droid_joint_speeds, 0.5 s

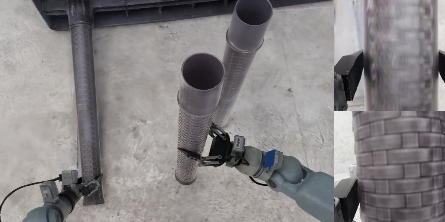R joints -45 40 -31 92 59 42 -36, 401 -4 436, 36 89 29, 93 -35 -7, 72. L joints 77 -65 -33 -76 -31 31 25, 398 294 51, 56 -37 -74, -7 -91 40, 67. Camera 110 67 1452, 34 -3 -94, -9 -100 0

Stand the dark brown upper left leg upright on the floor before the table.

[-0.23, 0.19, 0.31, -0.23, -0.16, 0.09, -0.21, 0.70, 0.00, 0.00, 0.00, 0.00, 0.00, 0.00, 0.00, 0.74]
